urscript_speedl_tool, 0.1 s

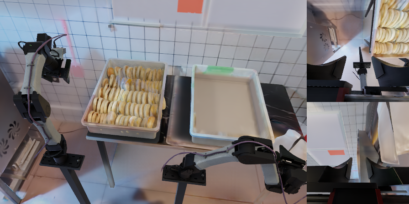R 616 980 614, 32 1 95, -3 100 0, 47. L -466 786 901, 8 89 45, 99 -2 -14, 87. Camera 1081, 0 72 69, 100 -1 0

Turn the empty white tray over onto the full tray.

speedl(in_tool([-0.034, 0.004, 0.097, -0.02, -0.21, 0.04]), a=5) # right
rq_move(115) # right
speedl(in_tool([0.000, 0.000, 0.000, 0.00, 0.00, 0.00]), a=5) # left
rq_move(0) # left
